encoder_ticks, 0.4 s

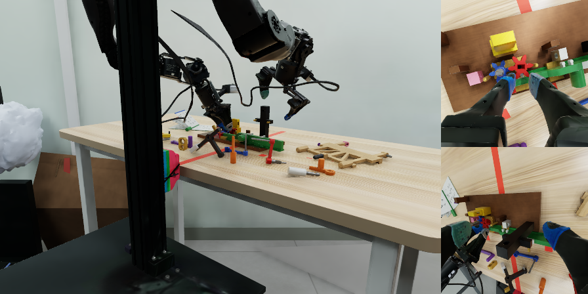R joints 34 15 -18 59 54 -13 -66, 399 -101 119, 33 44 -84, -15 -85 -51, 94. L joints -23 -9 33 63 -27 2 46, 358 42 45, 44 -28 -85, -36 -92 12, 18. Camera -400 -547 230, 75 61 -25, 63 -77 0
2440,2216,1845,2715,2659,1904,1297,94,1791,1943,2429,2760,1737,2071,2575,18

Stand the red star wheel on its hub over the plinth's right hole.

2440,2216,1845,2715,2659,1904,1297,94,1791,1942,2428,2746,1735,2061,2559,0
